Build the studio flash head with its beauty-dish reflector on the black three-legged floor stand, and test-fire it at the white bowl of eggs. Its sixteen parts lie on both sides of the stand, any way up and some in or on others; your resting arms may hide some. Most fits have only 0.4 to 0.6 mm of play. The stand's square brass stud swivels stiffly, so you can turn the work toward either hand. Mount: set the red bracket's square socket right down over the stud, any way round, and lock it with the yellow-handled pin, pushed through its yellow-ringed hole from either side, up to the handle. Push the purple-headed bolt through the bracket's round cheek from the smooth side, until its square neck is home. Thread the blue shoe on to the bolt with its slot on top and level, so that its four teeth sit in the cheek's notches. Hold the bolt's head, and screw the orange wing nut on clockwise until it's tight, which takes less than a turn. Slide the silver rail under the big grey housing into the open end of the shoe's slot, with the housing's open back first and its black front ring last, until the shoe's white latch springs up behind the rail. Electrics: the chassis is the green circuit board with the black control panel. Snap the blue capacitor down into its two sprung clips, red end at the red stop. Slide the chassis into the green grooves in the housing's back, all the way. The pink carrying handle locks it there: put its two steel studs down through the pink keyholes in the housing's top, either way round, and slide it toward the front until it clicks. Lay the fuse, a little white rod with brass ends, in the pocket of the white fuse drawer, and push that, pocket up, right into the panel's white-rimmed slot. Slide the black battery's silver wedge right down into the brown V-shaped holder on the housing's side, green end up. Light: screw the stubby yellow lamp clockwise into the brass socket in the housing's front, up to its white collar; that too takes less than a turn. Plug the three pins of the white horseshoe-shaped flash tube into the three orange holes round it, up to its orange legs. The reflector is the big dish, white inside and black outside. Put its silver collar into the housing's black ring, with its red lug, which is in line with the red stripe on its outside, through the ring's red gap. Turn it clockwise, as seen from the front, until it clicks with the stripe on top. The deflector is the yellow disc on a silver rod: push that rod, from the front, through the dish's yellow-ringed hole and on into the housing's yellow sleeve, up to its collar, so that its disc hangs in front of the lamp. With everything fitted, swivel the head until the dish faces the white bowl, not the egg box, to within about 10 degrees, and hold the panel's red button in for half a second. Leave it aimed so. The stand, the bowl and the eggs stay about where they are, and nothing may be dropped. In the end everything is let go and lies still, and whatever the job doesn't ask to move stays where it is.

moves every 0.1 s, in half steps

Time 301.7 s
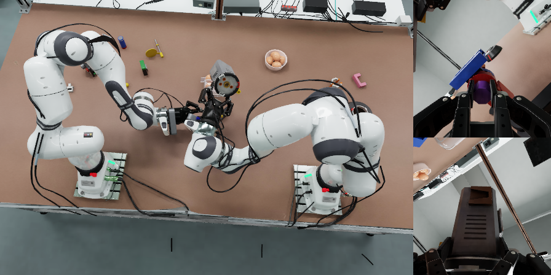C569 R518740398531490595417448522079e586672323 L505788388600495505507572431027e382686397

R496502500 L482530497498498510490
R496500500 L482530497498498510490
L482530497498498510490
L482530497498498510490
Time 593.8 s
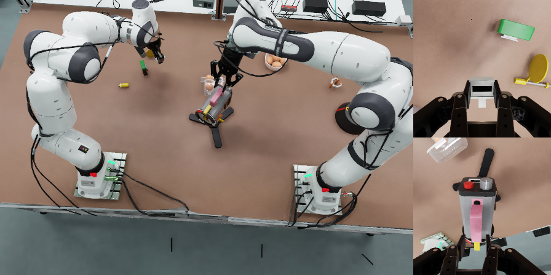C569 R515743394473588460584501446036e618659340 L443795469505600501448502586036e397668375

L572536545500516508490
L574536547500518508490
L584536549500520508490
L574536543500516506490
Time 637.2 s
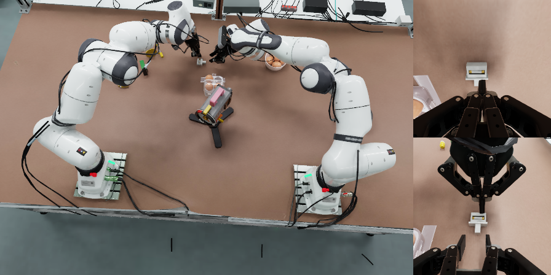C569 R507812484431572504506500600036e612716392 L493812488529596500507498600000e415701395

L491472480
L491474482
L491480486
L494490490
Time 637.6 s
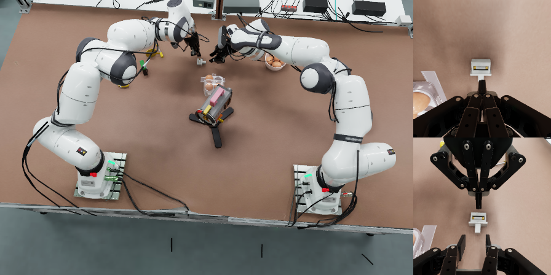C569 R507812484431572504506500600036e612716392 L493808486528596498507500600000e415699394

L496498492
L498504496
L500506500
L500504504
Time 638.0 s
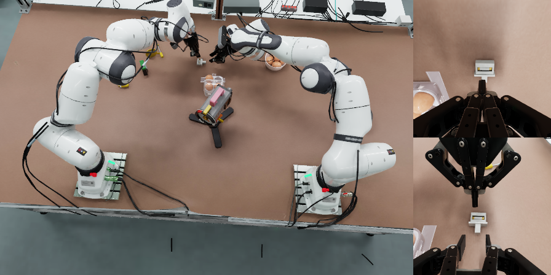C569 R507812484431572504506500600036e612716392 L492808484527596497507501600000e415697394

L502502506
L502500508
L504500506
L504500506
L504500506
L504500506
L504502506
L502502504
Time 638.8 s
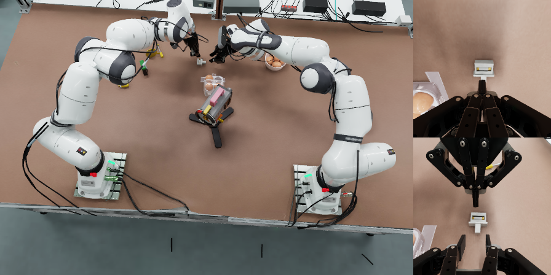C569 R507812484431572504506500600036e612716392 L492808485528596497507501600000e414697394

L502502504
L502502504
L502502504
L502502502
R490512500 L502504502
R480522501 L502504502
R480522503 L502504502
R472530505 L502504502
R468534509502502502500 L502504502
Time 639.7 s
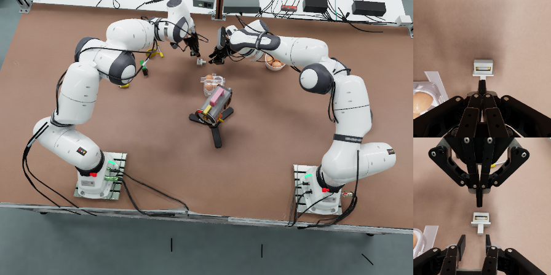C569 R506813483432573503506501600036e611716392 L492808485528596497507501600000e414698394

R467536515
R469530521504504504500
R471528525504504504500
R471526527504504504500
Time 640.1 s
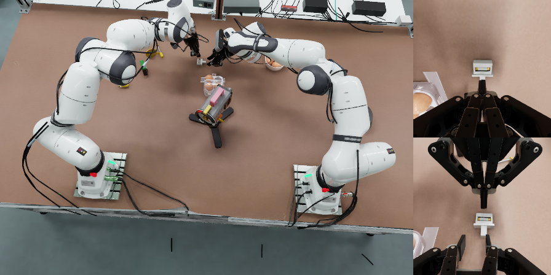C569 R504816482432573502505502600036e610719392 L492808485528596497507501600000e415698394

R471526527504504504500
R471526527504504502500
R469528525504504502500
R473524523
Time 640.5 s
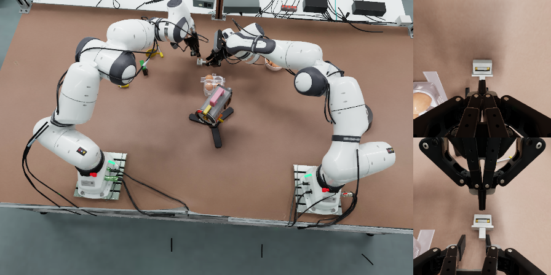C569 R502818482432573503506502600036e608721392 L493808486528596498507500600000e415698394

R477520523
R483518523
R487514523
R487514521
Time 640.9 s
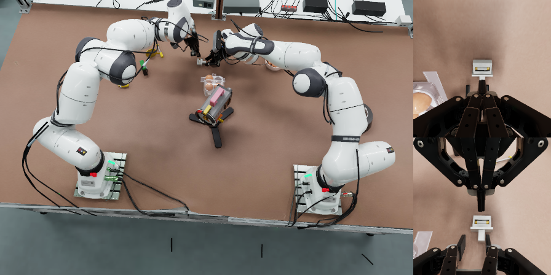C569 R501819483432573503507502600036e607723391 L493808486528596498507500600000e415698394

R487514519
R487512519
R491502522
R495490524504504504500
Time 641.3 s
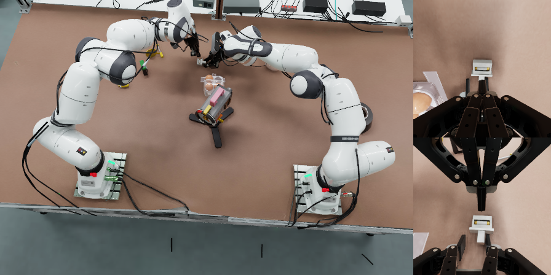C569 R500821483431573504507502600036e606726391 L493808486528596498507500600000e415698394

R501490520
R502490512
R502490506
R500492502
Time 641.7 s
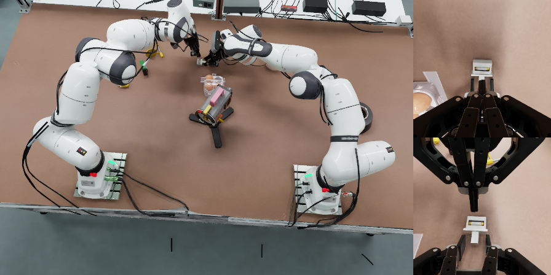C569 R500821485431572505508501600036e605728391 L493808486528596498507500600000e415698394

R500494498
R500496498
R500496496
R500496496
R500496496
R500496496
R500496496
R500496496
R502496496
R502498496
R504498496
R504498496
R504500496
R506500496
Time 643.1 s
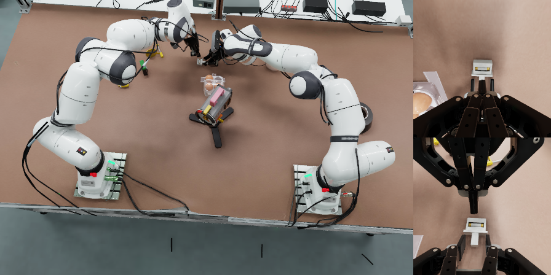C569 R499820485431572505508500600036e606727391 L493808485528596497507501600000e415698394

R506500498
R504500498
hold
hold
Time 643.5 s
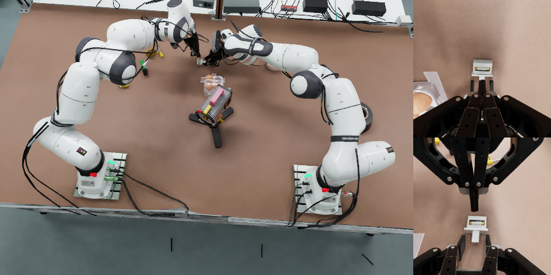C569 R500820485431572505508501600036e606726391 L493808485528596497507501600000e415698394

hold
hold
R498500502500498500464
R500500502500498500464
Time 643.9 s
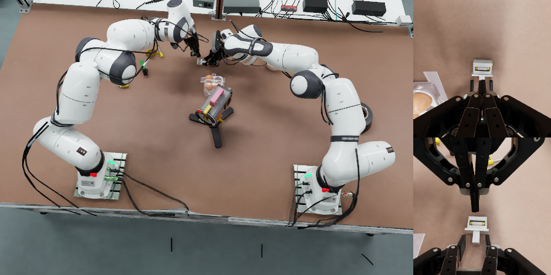C569 R500820485431572505508501600028e606726391 L493808485528596497507501600000e415698394

R500500502500498500465
R500500502500498500481
R500500502500498500489
R500500502500498500489
R500500502500498500489
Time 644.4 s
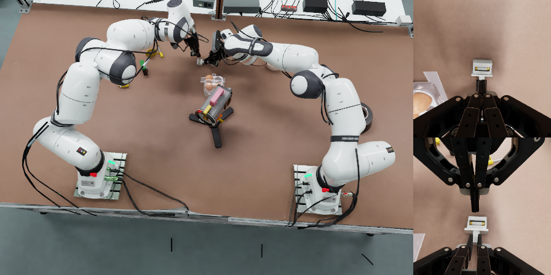C569 R500820485431572505508501600011e606726391 L493808485528596497507501600000e415698394

hold
hold
R500500504
R498500504
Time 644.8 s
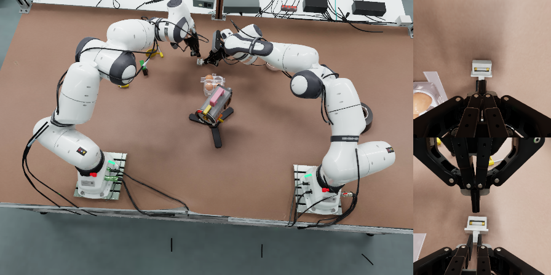C569 R500820485431572504507501600011e606726392 L493808485528596497507501600000e415698394

R498502504
R500504502
R500504502
R500504502
R498504502
R498504500
R496504500
R496504500
R496502500
hold
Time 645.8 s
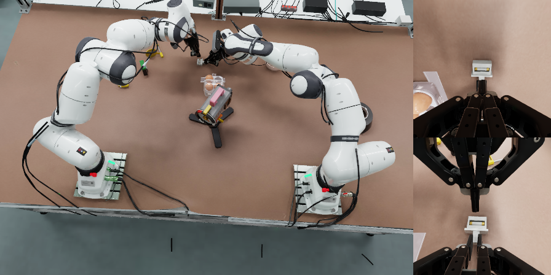C569 R500820485431572504507501600011e606727392 L493808485528596497507501600000e415698394

hold
hold
hold
hold
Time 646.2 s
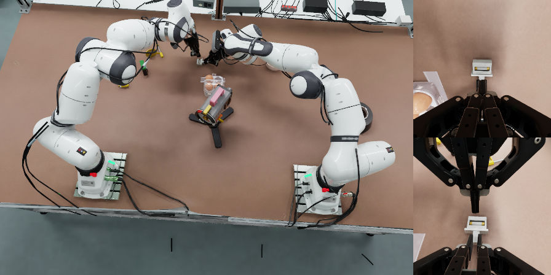C569 R500820485431572504507501600011e606727391 L493808485528596497507501600000e415698394

hold
L498474496504510500540
L500450494508520502540
R500480500 L499426482514534501540
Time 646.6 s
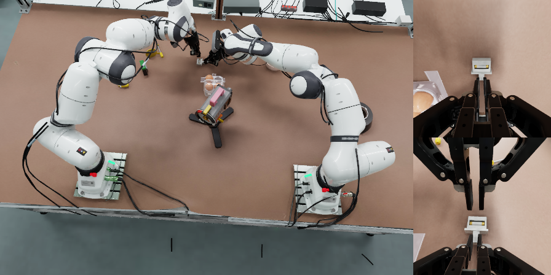C569 R500820485431572504507501600011e606727391 L493805486527596499511498599019e414696393

R500460500 L501412470518544501540
R506428496500490500490 L502406450518550501540
R510400488500480500490 L501406434518552503540
R529380465498464498490 L501410424518550503537
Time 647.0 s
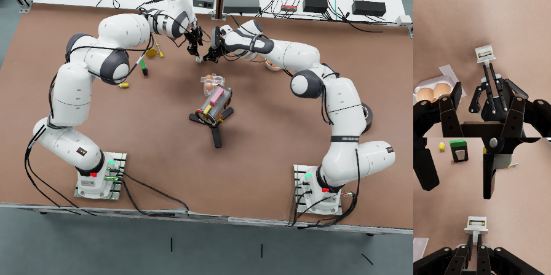C569 R499812485430571502502500600011e607724391 L494791480526597502533490594071e412686387

R550374448500454498490 L501416420516548503524
R575382427500450498490 L501420416516544503511
R592394410500448498490 L501426418516542503500
R594418396498454496490 L501432420514538501500
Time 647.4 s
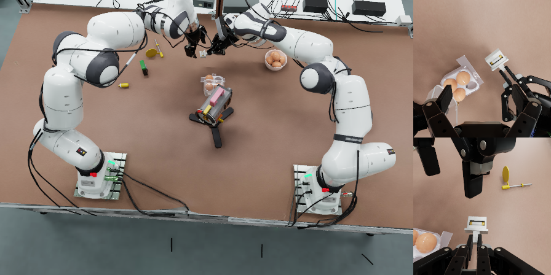C569 R506795480430570487480499598011e613713391 L495779469524597503552485584088e408675378

R590434390498458494490 L501438426514536501500
R582446389500462494490 L501442430514534501500
R575454387500466492490 L503444430514534501500
R573458387500466492490 L507444426514536501500
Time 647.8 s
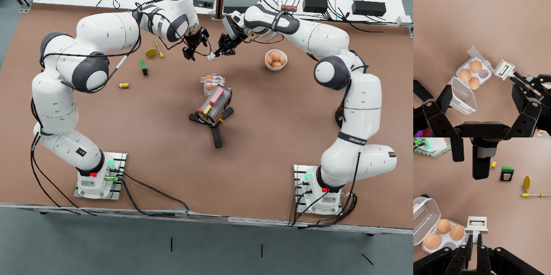C569 R515786470433570475463499593011e620703390 L495770458522597504564482574088e404667370

R577460387500468492490 L509442424516536501500
R564472409500476494490 L508456444512528500500
R564474411500476494490 L506456442512528500500
R564476409500476494490 L508456440512530502500
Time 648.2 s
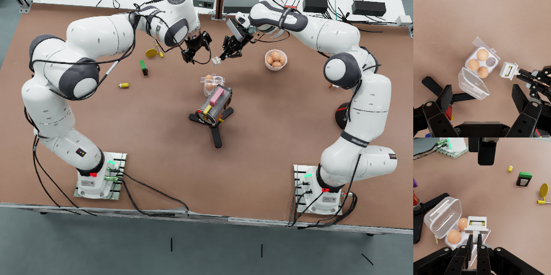C569 R521781460437570467453499588011e625695387 L496763447522597506574479564088e401662362

R566472401500472494490 L509452432514532501500
R557478418500478494490 L510462446512526502500
R556476412502476492490 L510460440512528502500
R558478406502474492490 L507460436512530502500
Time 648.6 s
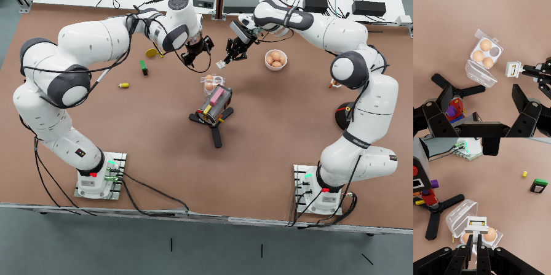C569 R526777452440570460443499582011e628690384 L497757438521597508582478554088e398659355

R562476395502470492490 L511456425512534504500
R554482412502476492490 L510464442510526502500
R552484412502476492490 L509462436510528502500
R550488408502474494490 L509462432510532504500
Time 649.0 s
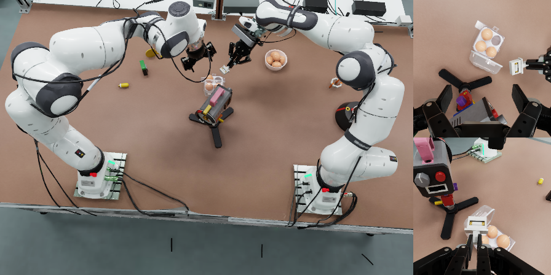C569 R529774443445570454434499575011e630685381 L498753428520597510588477542088e395656348

R548488400502470494490 L511462421512536504500
R542490400502470494490 L512460413514538505500
R538492404504470492490 L514462407514540505500
R532494413504472492490 L512464413514538505500
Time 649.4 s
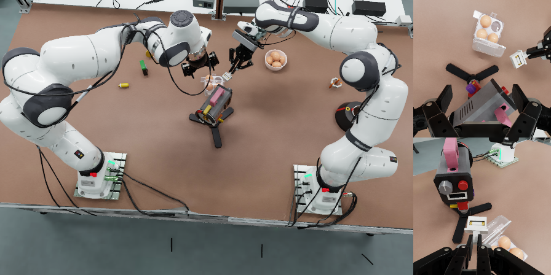C569 R531772433451569447425498566011e630682378 L499748414519598512594479526088e391654341

R527498421504474492490 L512470413514540505500
R521500427502476492490 L512474413514542505500
R519502437502480492490 L513478425512538506500
R516504441504486492490 L515484421514542505500
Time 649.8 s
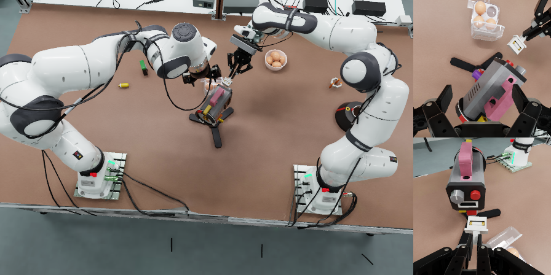C569 R530771426457569442419498558011e630681377 L501746401518597514598481508088e388653334

R512506443504490492490 L515486419514546507500
R516508451504492492490 L513490437512538506500
R514508453504494492490 L515494437512540506500
R512508453506496492490 L517500437514544507500
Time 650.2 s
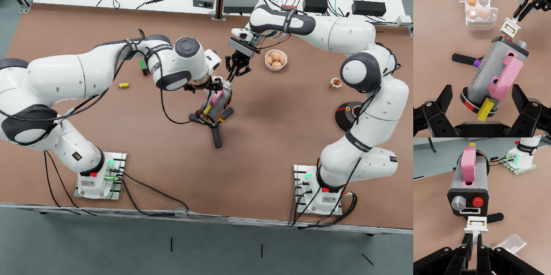C569 R528771422459569440417499556011e629680377 L502747391516597516598486489088e385653330

R514508459506498492490 L519510437516550507500
R517506465506498492490 L523516437516552509500
R521506471506500492490 L524520449514552507500
R521506477504500494490 L527522465514548505500
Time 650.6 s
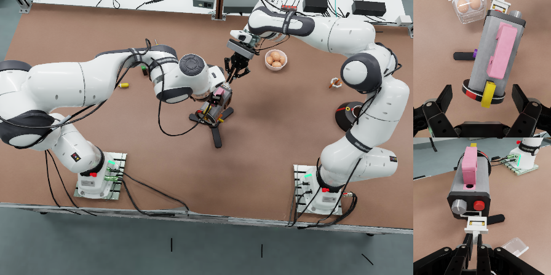C569 R527771420459569440417499555011e629679376 L502751381513597519594494466088e385653329

R521506477504500494490 L527524481512544504500
R521506477504500494490 L528524491510540504500
R521506477504500494490 L530516495506530500500
R521506477502500494490 L532516499504524500500
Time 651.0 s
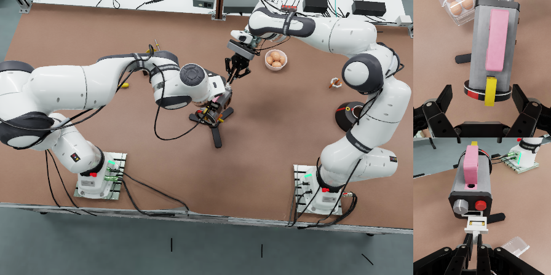C569 R528771419460571442417499556011e629678374 L501754380512597522588500452088e385653328

R515506481 L536516501504520498500
R509508486 L538518502502520498500
R502506494 L540520500500516496500
R496504500 L540522502500512496500
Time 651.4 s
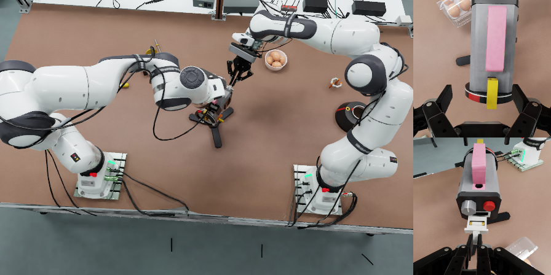C569 R531772417462572442417500556011e630675372 L501756380512597523585502448088e386653329

R494502504 L540522502500510496500
R494500504 L540518502498508496500
R494500504 L540512500498508494500
R494500504 L540506500498508494500
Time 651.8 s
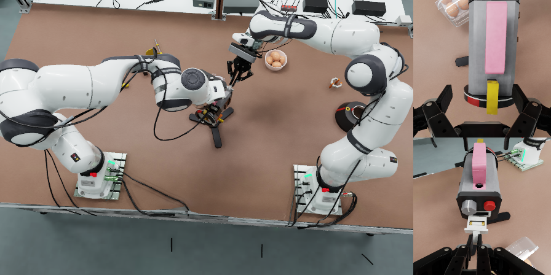C569 R531772417462572442417500556011e630675372 L501759380512597523585502447088e387653330

R494500504 L538502500500506494500
R494500504 L536500501500506494500
R494500504 L536500501500506494500
R494500504 L532500501498506496500
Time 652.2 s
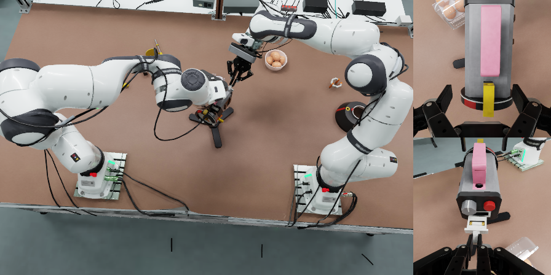C569 R531772417462572442417500556011e630675372 L503759380514596523584501446088e388653330

R494500504 L524500501
R494500504 L518500503
R496500504 L510498504
L504498502
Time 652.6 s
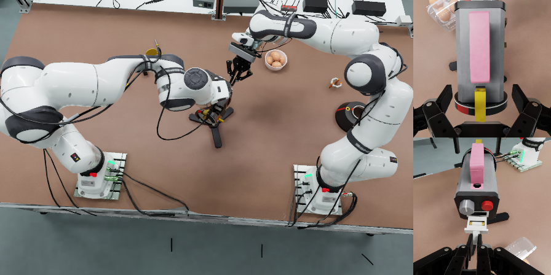C569 R530772417461571442417500556011e630676373 L507759380515596522583500444088e390653332

hold
L494498502
R502498496 L494498500
R502498496 L494498500
R504498498 L494498500
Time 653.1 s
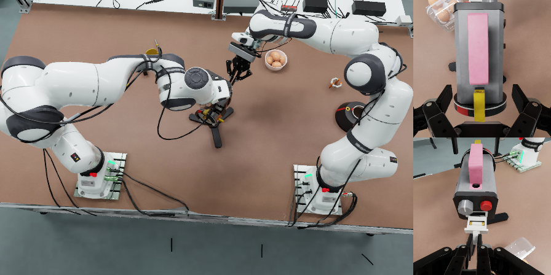C569 R529772417460571442417499556011e630676373 L507759380515596522583500444088e390653332

R504500498 L494498500
R504500498 L494498500
R504500498 L494498498
L494498498
L494498498
L494498498
L494498498
L494498498
L494498498
L496498498
L496502500
L498508502
L498512502
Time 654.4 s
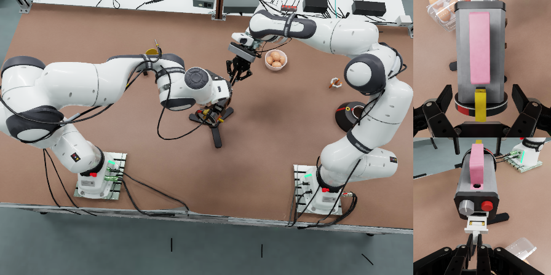C569 R530772417461571442417500555011e630676373 L506760380515597522583500444088e390653332

L500518504
L502520506
L506522508
L510524508
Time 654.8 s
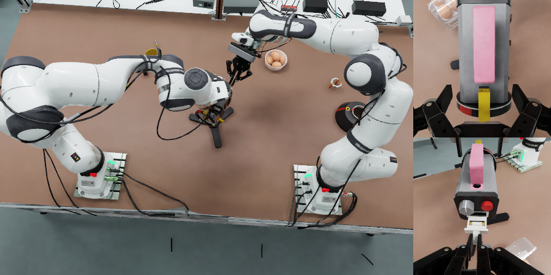C569 R530772417461571442417500556011e630676373 L505761380513597522583501444088e390653332

L514526509
L516526509
L518528509
L522530509
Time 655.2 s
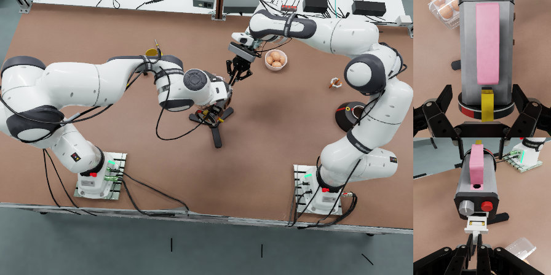C569 R530771417461571442417500556011e630676373 L504762381513597522583501444088e390653333

L522528507
L524528507
L524524505
L522522505
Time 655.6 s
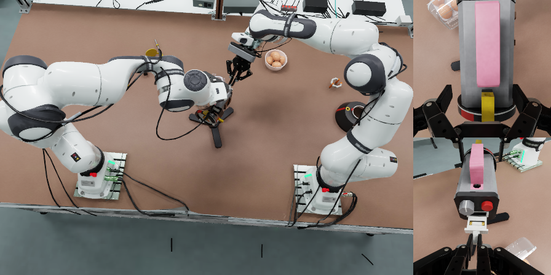C569 R530772417461571442417500556011e629676373 L504764381513597522583501444088e391654333

L522520505
L522518505
L520518503
L514514503
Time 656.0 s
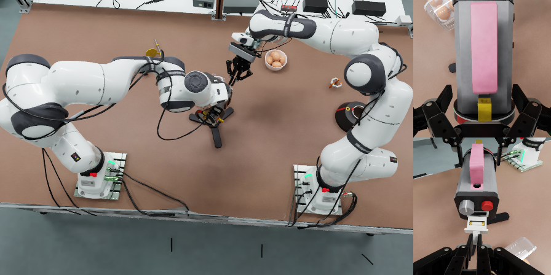C569 R530772417461571442417500556011e629676373 L506766382515596522583500444088e392654335

L510506502
L508498502
L504492502
L500492502
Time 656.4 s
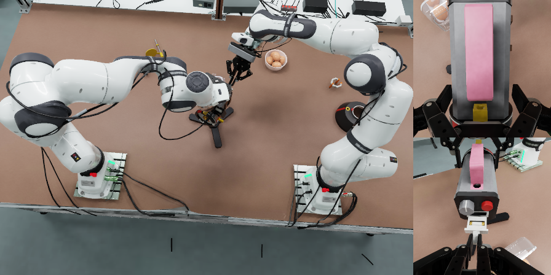C569 R530772417461571442417500556011e629676373 L508767382515596522583499444088e393654336

L498496500
L494498500
L494500500
L494500500
L494500500
L494500500
L494498500
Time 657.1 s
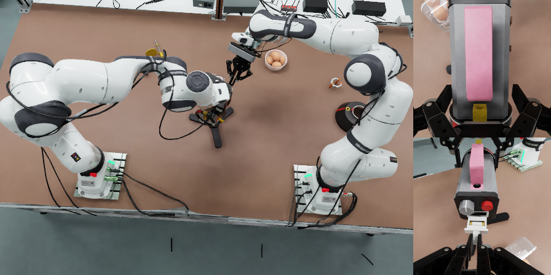C569 R530772417461571442417500556011e629676373 L508766382515596522583500444088e393654336

L496498500
hold
hold
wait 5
L498498500500500500460
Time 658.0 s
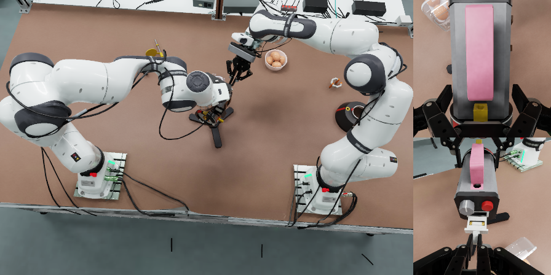C569 R530772417461571442417500556011e629676373 L507766382515596522583500444088e393654336

L498498500500500500460
L498498500500500500460
L498498500500500500460
L500498500500500500460
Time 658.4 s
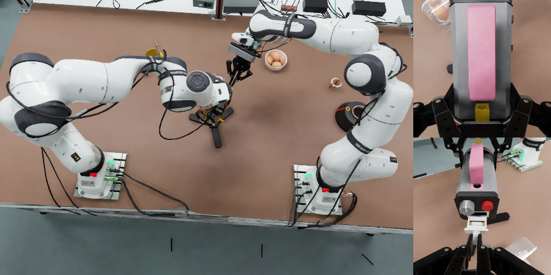C569 R530772417461572442417500555011e629676373 L507766382515596522583500444075e393654336

L500498500500500500460
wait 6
L496504498
L494512496498500502490
L492518494
L488526492496500504490
L486530491496500506490
L484536489496500506490
L484540489494500506490
L481544487494500508490
L479550485494500508490
L477552485492500508490
L477552485492500508490
L477552485492500508490
L477552485492500508490
L477552485492500508490
L477552485492500508490
L477552485492500508490
L477552485492500508490
L477552485492500508490
R496500498500496502490 L477552485492500508490
R494500494500492502490 L477552485492500508490
R492500490500492502490 L477552485492500508490
R489500486500494502490 L477552485492500508490
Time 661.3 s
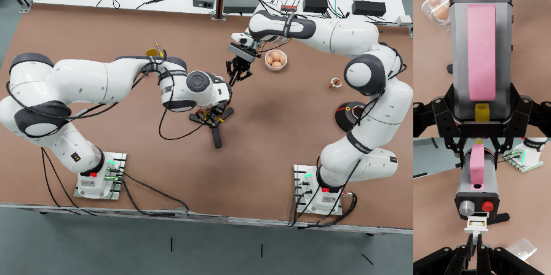C569 R530772417462572442416500555011e629676373 L507766382515596522583500444075e393654336

R489500486 L477552485492500508490
R491500486 L477552485492500508490
R491500486 L477552485492500508490
R489498486 L477552485492500508490
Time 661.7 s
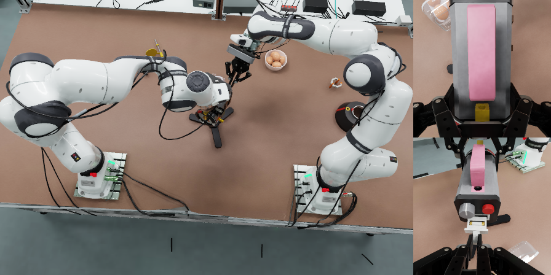C569 R529772415462571441416500554011e629676373 L507766382515596522583500444075e393654336

R489498486 L477552485492500508490
R487498487 L477552485492500508490
R487498487 L477552485492500508490
R487498487 L477552485492500508490
R489498486 L477552485492500508490
R489500486 L477552485492500508490
R490500488 L477552485492500508490
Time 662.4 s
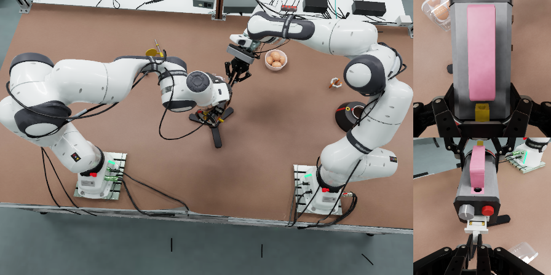C569 R528772415463572441415500553011e629676373 L507766382515596522583500444075e393654336

R492502488 L477552485492500508490
R496502494 L477552485492500508490
L477552485492500508490
R504502506 L477552485492500508490
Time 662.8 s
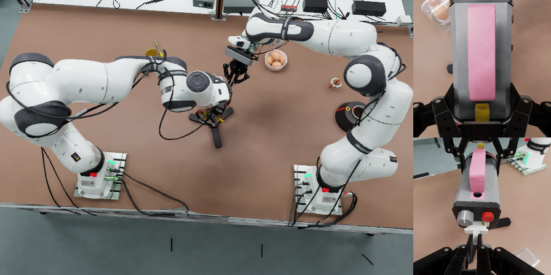C569 R527772413463571441415499553011e628676372 L507766382515597522583500444075e393654336

R504500508 L477552485492500508490
R504500508 L477552485492500508490
R504500508 L477552485492500508490
R504500506 L477552485492500508490
R504500506 L477552485492500508490
R502500504 L477552485492500508490
L477552485492500508490
